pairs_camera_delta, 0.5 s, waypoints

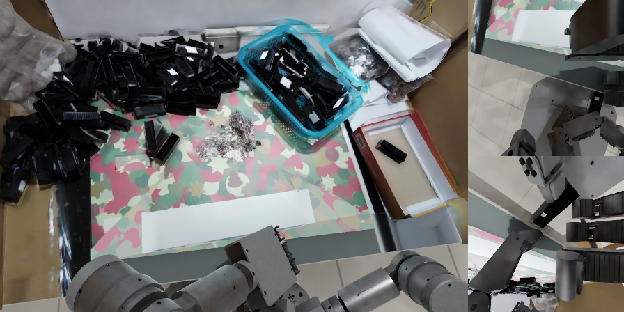R 57 293 613, -36 -27 89, 93 -11 35, 17, tips -60 -76 128, -63 -103 127, -35 -108 115, -6 -90 64. L 12 241 538, -55 68 49, 31 -38 87, 121, tips -62 50 146, -92 188 127, -68 211 123, -11 105 33. Camera 655, 13 -36 -92

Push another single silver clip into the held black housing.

R: position x=+0 y=+0 z=+0 rotation rx=+0.0 ry=+0.0 rz=+0.0 grip=-1 thumb thumb_x=+1 thumb_y=+0 thumb_z=+0 index index_x=+0 index_y=+0 index_z=+0 middle middle_x=+0 middle_y=+0 middle_z=+0 ring ring_x=+0 ring_y=+0 ring_z=-1 | L: position x=+0 y=+20 z=-8 rotation rx=+0.0 ry=-0.2 rz=-0.2 grip=+3 thumb thumb_x=+1 thumb_y=+0 thumb_z=+0 index index_x=+0 index_y=+0 index_z=+0 middle middle_x=+0 middle_y=+1 middle_z=+0 ring ring_x=+0 ring_y=+0 ring_z=+0
